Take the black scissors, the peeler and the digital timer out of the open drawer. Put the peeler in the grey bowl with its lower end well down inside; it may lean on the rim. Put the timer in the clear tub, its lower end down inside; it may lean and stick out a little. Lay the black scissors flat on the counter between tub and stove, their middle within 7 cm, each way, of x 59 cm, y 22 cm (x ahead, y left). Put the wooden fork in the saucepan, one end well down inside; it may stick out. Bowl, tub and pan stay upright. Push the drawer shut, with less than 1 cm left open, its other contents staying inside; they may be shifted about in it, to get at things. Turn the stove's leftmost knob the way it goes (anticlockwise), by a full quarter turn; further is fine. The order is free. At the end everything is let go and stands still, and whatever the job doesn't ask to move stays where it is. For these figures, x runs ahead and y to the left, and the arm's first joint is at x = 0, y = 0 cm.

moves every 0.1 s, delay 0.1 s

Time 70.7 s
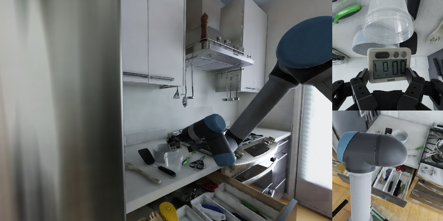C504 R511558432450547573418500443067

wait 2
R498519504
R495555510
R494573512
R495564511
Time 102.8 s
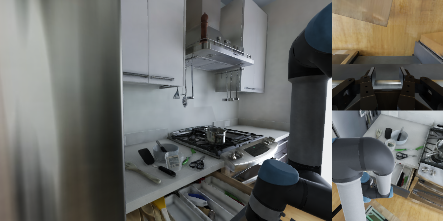C504 R565622350488598518418500443043

R484499524504501502500
R484499524504501502500
R484499524504501502500
R485499523504500503500
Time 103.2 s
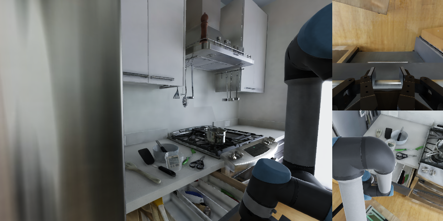C504 R562622354486597520418500443043

R485499523504500503500
R485499523504500503500
R485499523504500503500
R484499523503500503500
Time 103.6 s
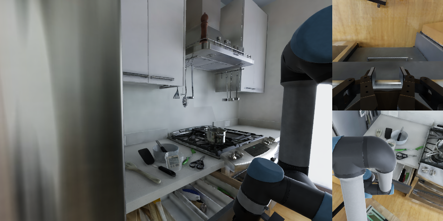C504 R559622359484596523418500443043

R484499524503500503500
R484499524503500503500
R484499524504500503500
R485499523504500502500
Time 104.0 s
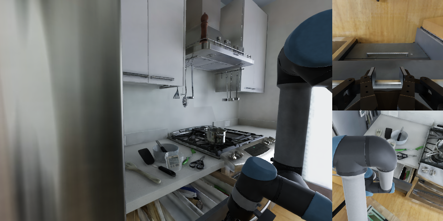C504 R555622364482595525418500443043

R485499523504500502500
R485499523504500502500
R485499523504500503500
R485499523504500503500
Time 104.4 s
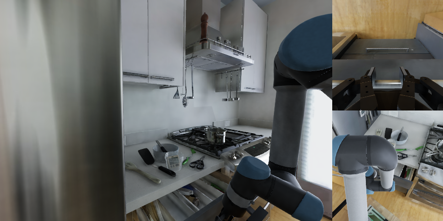C504 R552622369481594528418500443043

R485499524504500503500
R485499524504501503500
R484499524504501503500
R485499523503501502500
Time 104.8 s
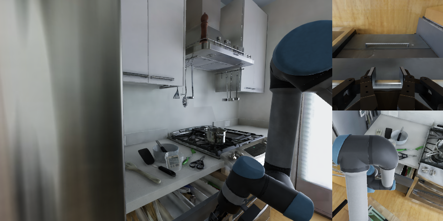C504 R548622374479593531418500443043

R485499523502500502500
R486498523
R486498523
R485498523
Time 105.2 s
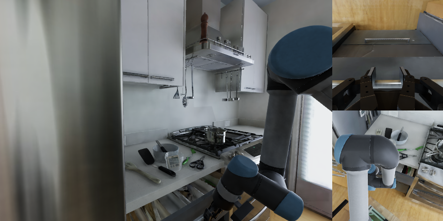C504 R545622379477592533418500443043

R485498524
R485499524
R486499522
R486499522
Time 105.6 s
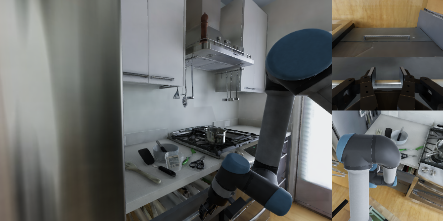C504 R542622383477592533418500443043

R486499522
R486499522
R486499523
R486499523
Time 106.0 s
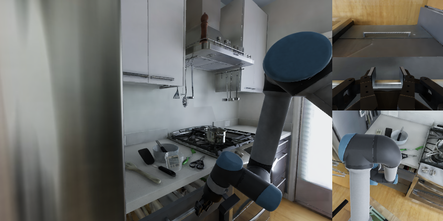C504 R539622387477592533418500443043

R485499523
R487499521
R487499520
R488499519
